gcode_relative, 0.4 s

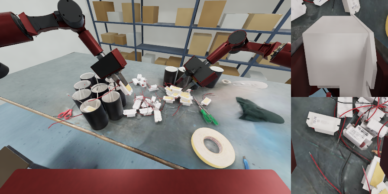R 541 -197 233, -6 62 -78, 96 24 12, 62. L 509 114 262, -13 -51 -85, -27 -81 53, 27. Base. Head 0 42. Camera 92 1 548, 74 0 -67, 0 -100 1

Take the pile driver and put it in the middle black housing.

T1 G91 G1 X33.3 Y-102.2 Z-28.1 A-17.7 B-3.7 C14.3 S62.5
T2 G91 G1 X6.0 Y60.1 Z-5.2 A14.3 B-3.4 C-7.3 S0.0
